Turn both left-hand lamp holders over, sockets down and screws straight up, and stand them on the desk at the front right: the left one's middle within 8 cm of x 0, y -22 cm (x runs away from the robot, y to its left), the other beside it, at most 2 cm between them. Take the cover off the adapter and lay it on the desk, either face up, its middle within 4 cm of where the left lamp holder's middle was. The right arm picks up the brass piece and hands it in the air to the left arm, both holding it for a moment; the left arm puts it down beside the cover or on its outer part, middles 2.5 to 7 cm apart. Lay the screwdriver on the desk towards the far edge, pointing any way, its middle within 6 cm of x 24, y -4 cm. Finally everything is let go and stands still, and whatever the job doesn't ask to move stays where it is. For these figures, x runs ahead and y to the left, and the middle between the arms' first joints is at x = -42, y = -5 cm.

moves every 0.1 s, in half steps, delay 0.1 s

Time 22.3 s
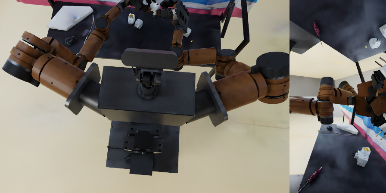C574 R521758451412540526455447428069e606752373 L507761458576543451527547584033e404768368

R488506503 Le490500507
R492504503
R494504504502500500484
R494504506502500500484
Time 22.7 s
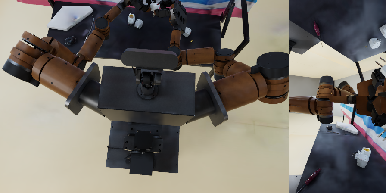C574 R519759452412540526454448428061e604750373 L507761458576543451527547584033e404768369

R498502504500500500485e499490510
R500500500500500500485e501490510
hold
hold
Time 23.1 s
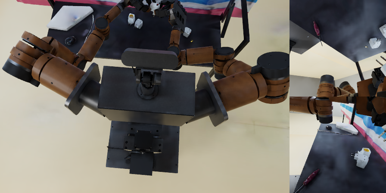C574 R518760453412540526455448428036e604749374 L508761458576543451527547584033e404768369

hold
hold
hold
L500500500500500498532
L500500500500500498532
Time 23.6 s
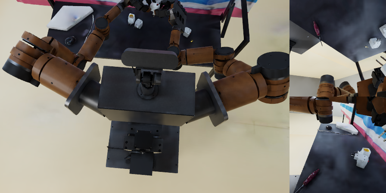C574 R518760453412540526455448428037e604749374 L507761458576543451528547584043e403768369

L500500500498500500509
hold
hold
hold
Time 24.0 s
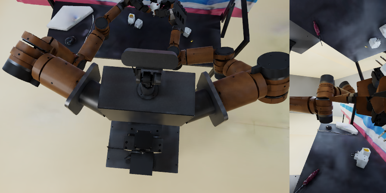C574 R519760453412540526454448428037e604749374 L507761458576542451528548584064e403768369

R504496498 L496492502
R506494496 L492484505
R504496498 L492488505
R506496498 L492490503
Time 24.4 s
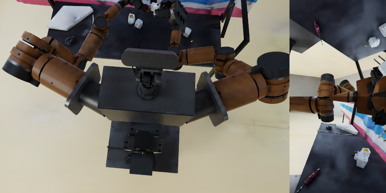C574 R519759452412540526454448428037e605749374 L507759458576542451528548583064e405767369

R506494498 L492488503e525496488
R506494498 L494488504e529494488
R504494498 L494488504
R504496498 L494490504
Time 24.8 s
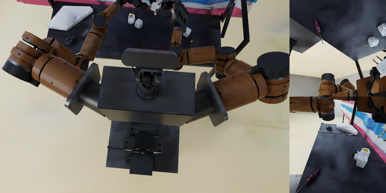C574 R520758452412540526454448428037e606749375 L505756459576542451528548583064e408767367

R504496498 L494492504
R504498498e505492510 L494492502
R504498498e505492512 L496494502e519496492
R502496498 L496494502e519494492
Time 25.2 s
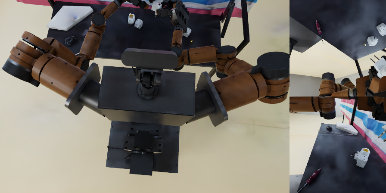C574 R521757451412540526454448428037e607749376 L504754459576542451528547584064e409767367

R502496498 L496492502
L496496502
R502498500
L498498502
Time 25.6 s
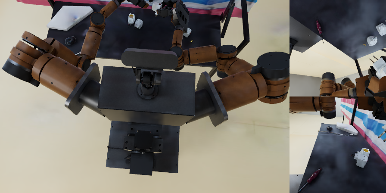C574 R522756451412540526454448428037e607748376 L503753460576542451528548584064e411766366

R502498500 L498496502
R502498498 L498496502
L498498502
R502498500 L498498500e514496495
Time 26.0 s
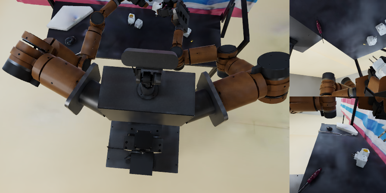C574 R522756450412540526455448428037e607748376 L503752460576542451528548584064e412766367

L496496500e514496495
R502498498 L496496502
L498498502
R502498500 L498498502
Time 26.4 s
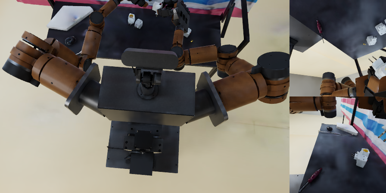C574 R522756450412540526455448428037e608748376 L503751460576542451528547584064e413765366

L496496502
R502498500 L498498502
L500500500
hold
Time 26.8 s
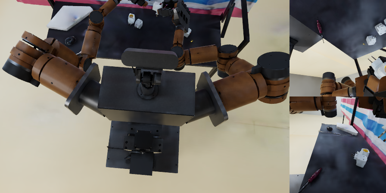C574 R523755450412540526454448428037e608748377 L502751460576542451528547584064e413765366

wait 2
L500508500502502504500e496500504
L506528498509504517500e495500508
L512554495519506533500e493498513
L510576493528510548500e489498517
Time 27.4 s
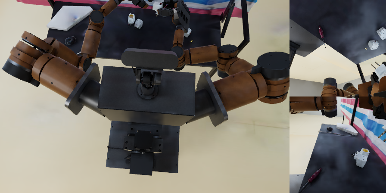C574 R523755450412540526455448428037e608748377 L503755460570553452525545586064e413765368

L502592498535514557500e488496523
L489602507541518565500e486496527
L473604516544518571500e482494529
L456596528548520574500e482494529
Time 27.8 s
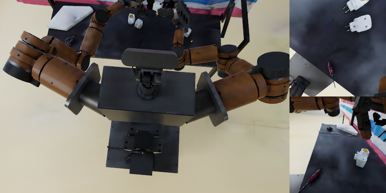C574 R523755450412540526455448428037e608748377 L502777460530590468518528594064e410764373

L441584537548522574500e482492529
L433566545546520571500e482492527
L432548551545520567500e484492525
L436532549539518559500e484492523
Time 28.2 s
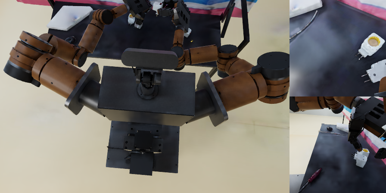C574 R523755450412540526455448428037e608748377 L488795469471596505525502597064e406763379

L445518542530514550500e488492521
L458508533523512536500e491494515
L477502520514506521500e495498508
L492502507505502508500e498498504
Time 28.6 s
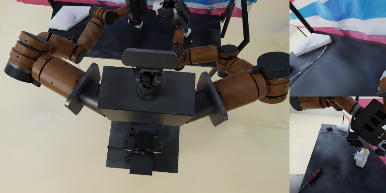C574 R523755450412540526455448428037e608748377 L478798478443577529536492593064e403761382

hold
hold
hold
hold
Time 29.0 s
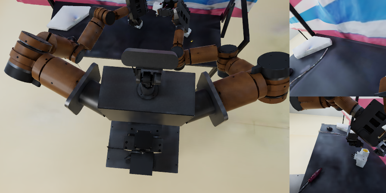C574 R523755450412540526455448428037e608748377 L477798478442575531537491592064e403761383

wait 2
R500504496500500498500e500500500
R499516490497498490500e500500500
R499532484494496480500e502502500
R502544476492494473500e502502498
R505556467491492465500e504502498
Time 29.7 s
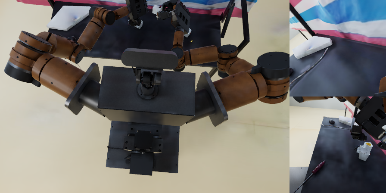C574 R523760447417551523450451428037e608749376 L477798478442575530537491592064e403761383

R509564463491492457500e502502498
R515570457488490453500e500502498
R522572450488488451500e504504498
R532574447490488445500e504504498
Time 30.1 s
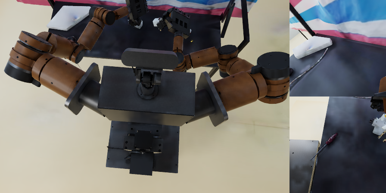C574 R526776438439579512440465428037e609749376 L477798478442575530537491592064e403761383

R540572447489486443500e504504498
R546564446488486445500e506504498
R550558448490486445500e504504498
R552552452492486446500e504504498
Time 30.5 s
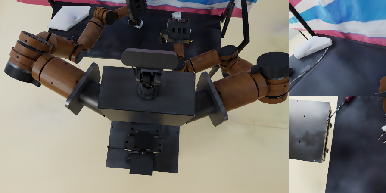C574 R536791426480598500437487423037e610750376 L477798478442575530537491592064e403761383

R553542456490486451500e504504498
R549532462492486454500e504504498
R544526468495488460500e502502498
R536520473494492468500e502502498
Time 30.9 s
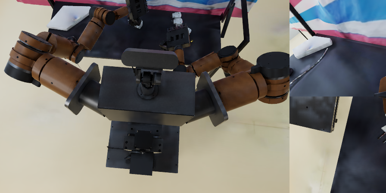C574 R548800417519598494445506417037e610751375 L477798478442575530537491592064e403761383

R527512482496494478500e502502498
R513506491499496488500e502500500
R504502496e500500500
hold
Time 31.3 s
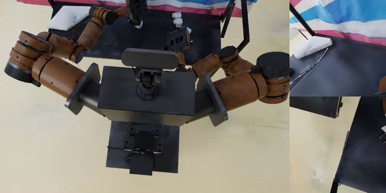C574 R553802414534594492449511415037e610751375 L477798478442575530537491592064e403761383

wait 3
R500504500498502498500 L498506500
R498508500498504498500 L496510502500498500500
R494514498498506498500 L494516502
R496518498498506496500 L494522500
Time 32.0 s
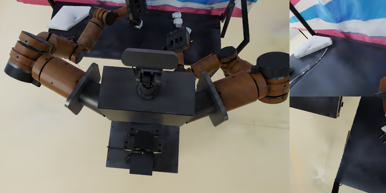C574 R552804414535593491448511416037e609751374 L476800479442575530537491593064e403761383

R498518498 L494524500
R498518500 L494522502
R500512500 L496516502
R500508500 L498510500
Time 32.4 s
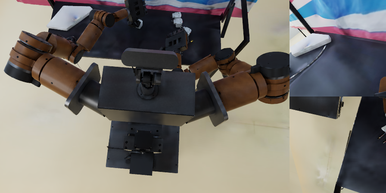C574 R552807413536593489446511417037e607752372 L475805479442575530536491593064e401762383

R500504500500500500533 L498508504500498500484
R500500500500500500533 L497506508500498500484
R500500500500500500509 L498502504500500500484
L500500502500500500484
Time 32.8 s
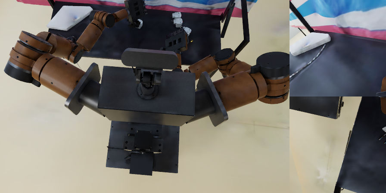C574 R552808413536593489446511417070e607752372 L475806480441575529536492593042e401762383

hold
hold
hold
hold
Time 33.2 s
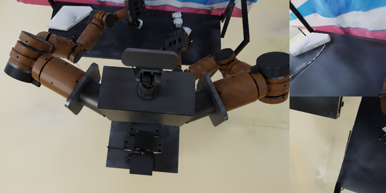C574 R552808413536593489446511417069e607752372 L475806480441575529536492593033e401762383

hold
R500496498 L500488496
R500492498 L499478492
R498492500 L500482494
R498484500 L503472490505504508500
R498474498 L507458483509506515500
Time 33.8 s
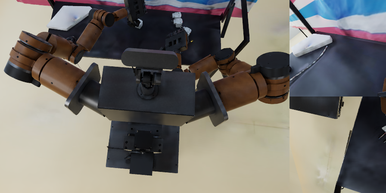C574 R552806413536593489446511417069e606752372 L475802479440574530536491593033e402762382

R496472498 L511466485514508523500
R496472498 L513480485516510529500
R498478500498502506500 L515482483516510529500
R496486502499504508500 L515482483516510529500
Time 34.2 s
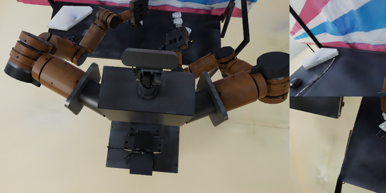C574 R551801413535593489446511417069e606750374 L476796475430558542544489589033e407761379

R496492502499504508500 L515482485518510529500
R496494502497504510500 L515482485518510531500e512490505
R498494504497504510500 L515484483516508531500e509486511
R496496504499504510500 L513480487518510531500
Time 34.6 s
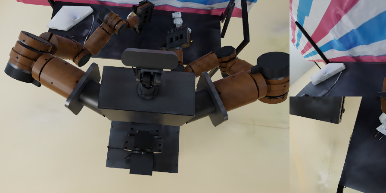C574 R550798413528595486443505418069e607750374 L479792472422534553553489584033e411760378

R496496502499506510500 L515482485516512529500
R498494502499506510500 L515484485516510529500
R496494502499504510500 L515484485518510531500
R496496502497504510500 L515484483516510531500e509486511
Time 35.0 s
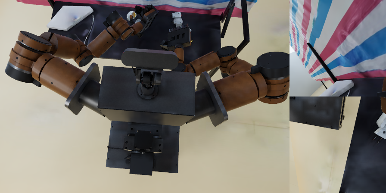C574 R549797414519597485439500421069e608750375 L482788469422506562562492578032e415758377

R496496502497504510500 L513484483516510529500e507482517
R498494504499504508500 L513478489518510531500
R498494504499504508500 L515484485518510531500
R496496502497504510500 L515482483518510529500
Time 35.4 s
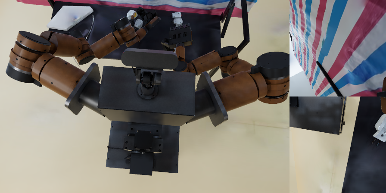C574 R549796415512598482437494423069e610751375 L485785465429479567569498572032e418755378

R496496502497504510500 L513484483516510531500e509484509
R496494502499506510500 L515484485516510531500e509482515
R496494502499506510500 L513480489518510529500
R496496502497504510500 L513484485516510527500
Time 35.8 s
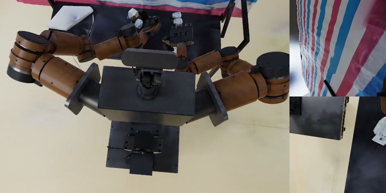C574 R548795415503598481435487425069e611751375 L487781462442455568574505567032e420753378

R498496504497504510500 L511490487514508525500
R498494504499504510500 L509492489512506521500
R496494502499504510500 L509492491512506519500e508488505
R496496502497504510500 L509492491512506519500e509486507
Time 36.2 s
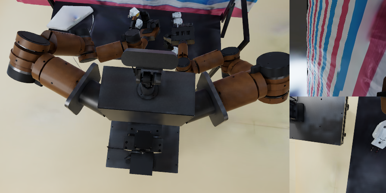C574 R547794416494598479434481428069e613752375 L489779459456438565576513564032e422752377

R496496502497504510500 L511490491512506519500
R498494504499506508500 L511492491510506519500
R498494504499506508500 L509494491510506519500
R496496502499504510500 L507494491511506517500
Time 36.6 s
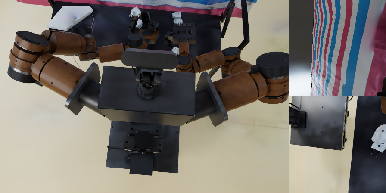C574 R546793417486597478433474431069e614752375 L492777457470427561577519561032e423750377

R496496502499504510500 L509492491512506519500
R496494502497504510500 L509494491512506519500
R496494502497504510500 L509494491511506517500
R498496502499504510500 L509494491510506519500
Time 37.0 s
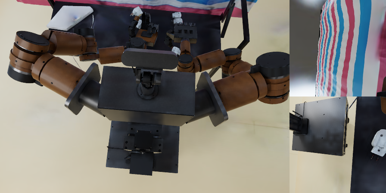C574 R545792417478595477433468433069e615753374 L494776456484418555576525560032e424750376

R496496502499504510500 L507494491510506519500
R496496504497504510500 L508492493511504517500
R496494504497504510500 L508494493512504519500
R498494502499506508500 L509494491510506519500
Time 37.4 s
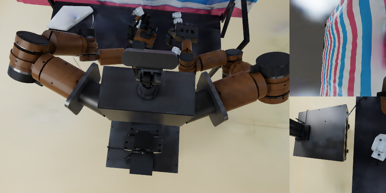C574 R545790418469592476434461436069e616754374 L496774454499412548574531559032e424750376

L506496494505504510500
R498498500498502506500 L504496496505504508500
R498496502499502508500 L506496496509504513500
R498498502498502506500 L504498496507502511500
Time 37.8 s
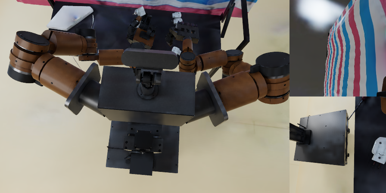C574 R544790418464590476434457438069e617754373 L497773453509410543573536558032e423750376

R498498502498502506500 L506496494505504510500
R498498502498502504500 L506496496507504510500
R498498502498504504500 L502496498507502510500
R498496502 L504496496505502510500
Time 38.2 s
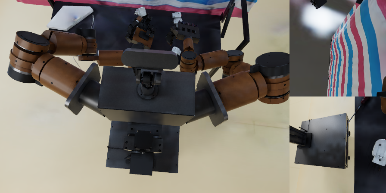C574 R544789419460588476435454440069e618754373 L498772451518409538571539558032e423751376

R498498500500502504500 L504498496505502508500
R498498500498502506500 L502498498504502506500
Re507496508 L502498498502502506500
R500498502500500502500 L502498498503502508500
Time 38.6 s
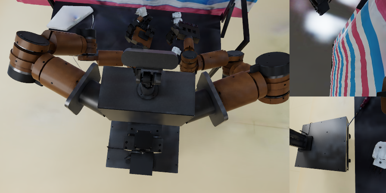C574 R543789419456587476435451441069e618755373 L499771451524409535570541558032e422751377

R500496502500502504500 L502498498504502506500
R498498500 L502498498504502506500
L504498496502502506500e492510495
R498498502498500504500 L502498498502502506500e492510495
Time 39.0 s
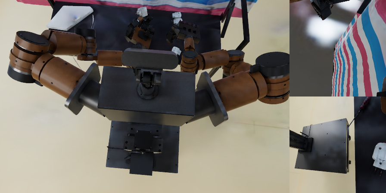C574 R543788419454586476436450442069e619754373 L500771450529410532569543558032e421751377

L500500498502502506500
R500498500500502502500 L502498498504502506500
R500498500500502504500 L502498498504502506500
R498500502498502504500 L504498498502502506500
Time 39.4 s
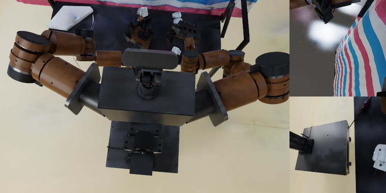C574 R543788420452584476437448443069e619754373 L500770450534410529568544559032e420752377

R500500502
hold
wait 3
R498498500500502504500 L504496496507502510500
R496494502499504510500 L507494491511504517500
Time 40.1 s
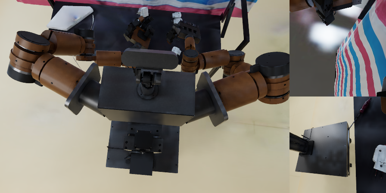C574 R543788420450583476437446444069e620755373 L501770449537411527567546559032e419753378

R496494502497504510500 L507494491510506519500
R496496502499506510500 L507494491510506519500
R496496502499506510500 L506494494513504517500
R496496502497504510500 L508494495513504517500
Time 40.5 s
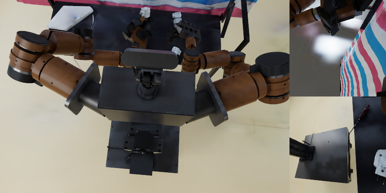C574 R542786420443579477439441447069e620756372 L502769447551416518562550560032e416753380

R496494504497504512500 L506498496513502517500
R498494504499506512500 L502498498515502515500
R496494502499506510500 L504498498517502515500
R496494502497504510500 L504500498517500517500e503506488
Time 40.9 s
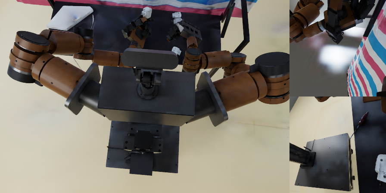C574 R541785421436574478443435450069e622757371 L503768446562422507557550565032e416753380

R496494502497504510500 L506500496515500517500e501506488
R496496504499506510500 L502502498515500515500
R496496504499506512500 L504500498517500515500
R498494502499504510500 L504498498517500515500
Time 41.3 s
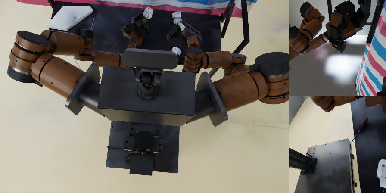C574 R540784422430568479446430453069e622758370 L504768446571430497550548572032e417753379

R496494502499504510500 L504498498515502515500
R496494502497506512500 L504500498515502517500
R498496502497506510500 L502500498517500517500
R496496504499504510500 L502498498517500515500
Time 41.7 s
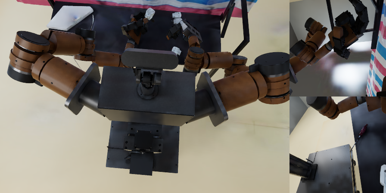C574 R540783422424562481450425456069e624759369 L505768445579440488545545577032e417753378

R496494504499504510500 L504498498515500515500e498506494
R496494502497506510500 L504500498515500515500e494508494
R496494502497506512500 L502502498517500515500
R496494502499504510500 L504500498517502517500
